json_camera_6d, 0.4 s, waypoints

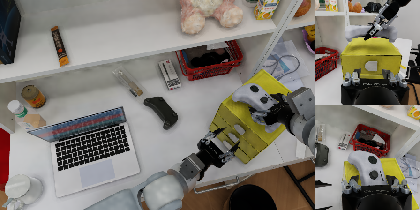R 304 -9 735, -10 -25 96, 86 -50 -5, 72. L 226 94 766, 72 -41 56, 65 67 -35, 56. Camera 922, 0 -46 -89
{"right": {"position": [0.304, -0.009, 0.735], "rotation": [-0.497, -0.826, -0.266, 0.863, -0.504, -0.047], "gripper": 0.072}, "left": {"position": [0.226, 0.094, 0.766], "rotation": [0.235, -0.614, -0.754, 0.652, 0.675, -0.346], "gripper": 0.056}}

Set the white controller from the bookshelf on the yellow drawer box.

{"right": {"position": [0.306, -0.003, 0.754], "rotation": [-0.496, -0.826, -0.267, 0.863, -0.503, -0.046], "gripper": 0.032}, "left": {"position": [0.251, 0.077, 0.783], "rotation": [0.237, -0.616, -0.751, 0.652, 0.674, -0.347], "gripper": 0.056}}
